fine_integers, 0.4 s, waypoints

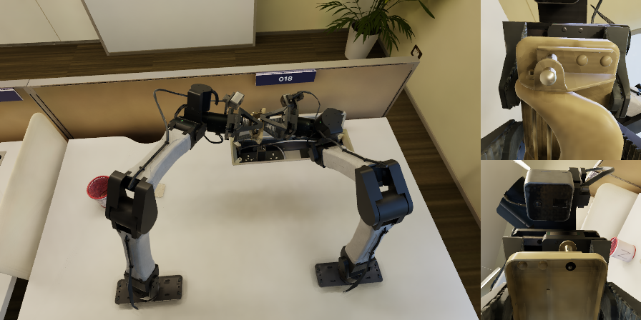R 384 -70 323, 15 98 13, 35 7 -93, 52. L 363 -48 317, -15 -98 -15, -34 -9 94, 52. Camera -153 32 969, 53 -3 -84, -8 -100 -1
38442,-6962,32337,-14421,-1325,-4036,5167,36263,-4762,31715,16698,-4080,1268,5183

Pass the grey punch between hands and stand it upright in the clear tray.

38447,-6961,32324,-14427,-1281,-3987,7434,36175,-4874,31908,16677,-4069,1270,1062
